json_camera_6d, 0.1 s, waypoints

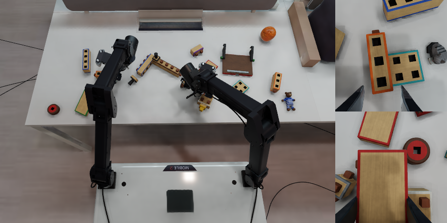R 153 -115 943, 21 -9 97, 90 41 -16, 63. L -263 -193 970, -56 16 81, 19 -93 32, 49. Camera 907, 1 -36 -93
{"right": {"position": [0.153, -0.115, 0.943], "rotation": [0.382, -0.909, -0.168, 0.899, 0.407, -0.160], "gripper": 0.063}, "left": {"position": [-0.263, -0.193, 0.970], "rotation": [-0.804, -0.333, -0.493, 0.190, -0.929, 0.318], "gripper": 0.049}}

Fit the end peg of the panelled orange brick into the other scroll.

{"right": {"position": [0.154, -0.116, 0.943], "rotation": [0.393, -0.905, -0.163, 0.894, 0.418, -0.159], "gripper": 0.022}, "left": {"position": [-0.276, -0.192, 0.971], "rotation": [-0.753, -0.287, -0.593, 0.090, -0.936, 0.340], "gripper": 0.050}}
